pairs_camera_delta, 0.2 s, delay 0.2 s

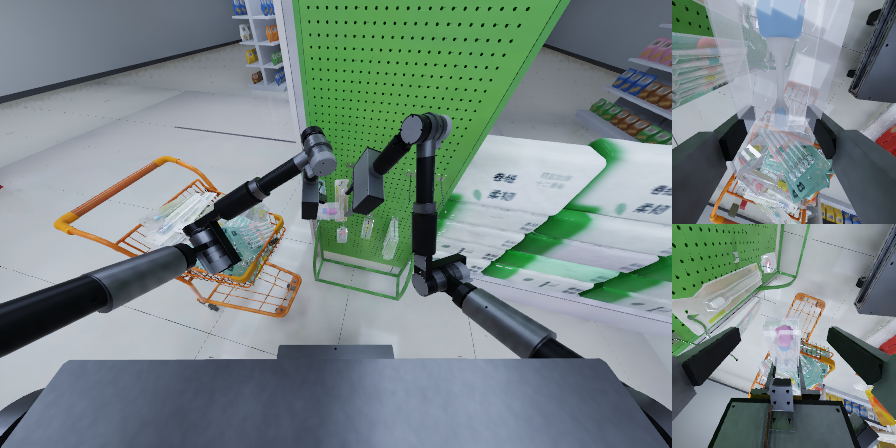R 39 -67 599, -36 37 86, -6 91 -41, 74. L -95 -45 651, -16 46 87, 4 89 -46, 44. Base. Camera 1358, 0 -64 -77

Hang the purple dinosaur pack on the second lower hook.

R: position x=+0 y=+0 z=+0 grip=+1 | L: position x=+32 y=+0 z=-1 rotation rx=+2.1 ry=+2.5 rz=+5.1 grip=-6 | base forward=+0 left=+0 turn_left=+0.0
